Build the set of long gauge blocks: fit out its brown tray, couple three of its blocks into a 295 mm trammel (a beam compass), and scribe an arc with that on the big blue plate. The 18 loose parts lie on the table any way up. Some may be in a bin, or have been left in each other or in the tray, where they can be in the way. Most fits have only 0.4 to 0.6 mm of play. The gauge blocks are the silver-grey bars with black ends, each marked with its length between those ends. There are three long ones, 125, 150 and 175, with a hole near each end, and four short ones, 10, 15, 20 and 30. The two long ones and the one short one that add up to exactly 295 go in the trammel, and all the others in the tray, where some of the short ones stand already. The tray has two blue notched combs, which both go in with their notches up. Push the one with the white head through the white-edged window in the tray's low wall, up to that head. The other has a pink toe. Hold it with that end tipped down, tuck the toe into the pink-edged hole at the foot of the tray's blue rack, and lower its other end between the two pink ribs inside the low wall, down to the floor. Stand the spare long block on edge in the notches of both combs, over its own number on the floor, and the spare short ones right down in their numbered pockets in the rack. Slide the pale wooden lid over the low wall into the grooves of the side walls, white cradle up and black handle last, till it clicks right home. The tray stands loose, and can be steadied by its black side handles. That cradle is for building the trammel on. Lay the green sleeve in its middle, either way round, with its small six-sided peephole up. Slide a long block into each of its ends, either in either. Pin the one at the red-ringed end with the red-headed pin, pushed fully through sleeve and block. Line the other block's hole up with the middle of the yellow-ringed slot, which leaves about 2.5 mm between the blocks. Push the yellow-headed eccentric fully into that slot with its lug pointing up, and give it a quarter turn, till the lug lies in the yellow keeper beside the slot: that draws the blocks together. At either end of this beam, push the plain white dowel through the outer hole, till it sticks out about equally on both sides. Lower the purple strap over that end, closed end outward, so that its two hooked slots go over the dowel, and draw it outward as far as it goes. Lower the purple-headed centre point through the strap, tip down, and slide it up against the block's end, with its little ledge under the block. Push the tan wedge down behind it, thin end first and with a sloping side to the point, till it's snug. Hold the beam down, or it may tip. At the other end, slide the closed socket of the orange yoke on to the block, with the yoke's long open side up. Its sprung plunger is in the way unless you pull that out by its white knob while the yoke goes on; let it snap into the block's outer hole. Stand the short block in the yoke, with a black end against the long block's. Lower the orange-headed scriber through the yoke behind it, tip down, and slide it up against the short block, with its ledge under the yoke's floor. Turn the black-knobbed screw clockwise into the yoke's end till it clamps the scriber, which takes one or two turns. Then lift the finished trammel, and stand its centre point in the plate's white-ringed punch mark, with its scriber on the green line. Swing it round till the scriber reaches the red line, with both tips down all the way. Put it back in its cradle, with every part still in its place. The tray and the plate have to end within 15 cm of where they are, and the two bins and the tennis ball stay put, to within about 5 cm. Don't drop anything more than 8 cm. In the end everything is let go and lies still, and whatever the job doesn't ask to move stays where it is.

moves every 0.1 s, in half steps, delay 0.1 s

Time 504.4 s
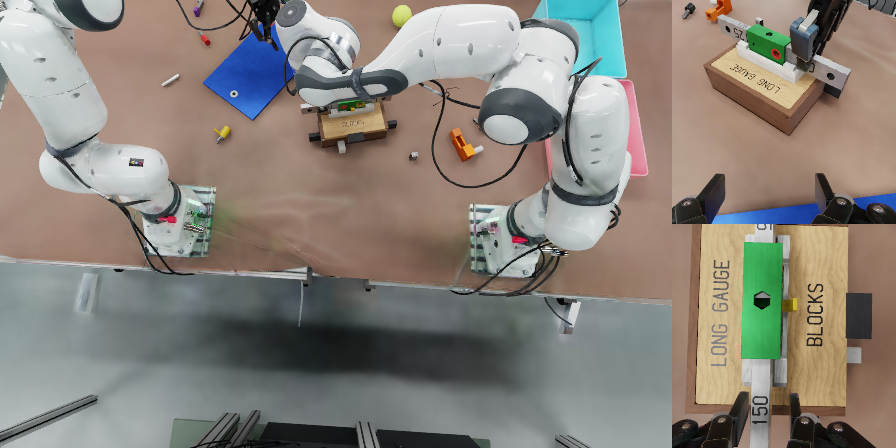C577 R498732389516599502520499402034e586624335 L469721438549574453432499427073e390615372

R501502512
R501502510
R501502510
R500502506
hold
